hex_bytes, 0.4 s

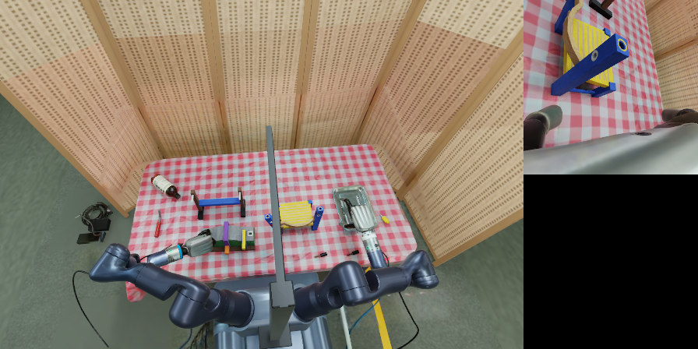R 322 1072 532, -68 55 49, -1 -67 74, 96, tips -15 68 141, -24 151 148, -30 76 98, -43 78 82, -58 81 72. L -272 1131 445, -3 78 62, 100 0 4, 14, tips -4 93 112, 16 107 144, 17 78 90, 32 83 76, 51 85 69. Camera 1282, -2 83 56, 100 2 0

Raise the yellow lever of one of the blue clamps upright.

8008008008008008000008008008008008008008008008008008008008008008008F980487F800800800E9C800800800800800800800800800800800800800800800
